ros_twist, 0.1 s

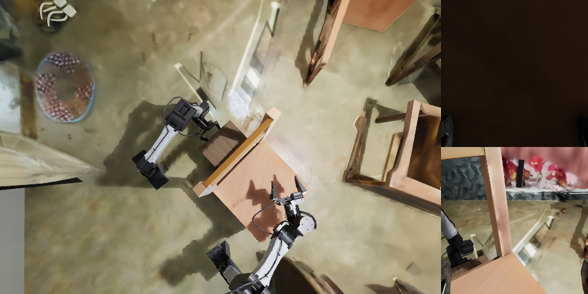R 459 -125 603, 44 89 -10, 90 -45 -2, 98. L 383 249 161, 12 -93 -34, 98 5 20, 94. Camera 289 88 1667, 5 6 -100, 77 -63 0

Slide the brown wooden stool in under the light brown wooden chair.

right_twist: {linear: {x: 0.000, y: 0.000, z: 0.000}, angular: {x: 0.00, y: 0.00, z: 0.00}}
right_gripper: {position: 0.098}
left_twist: {linear: {x: -0.006, y: -0.029, z: 0.019}, angular: {x: -0.13, y: 0.04, z: -0.01}}
left_gripper: {position: 0.093}
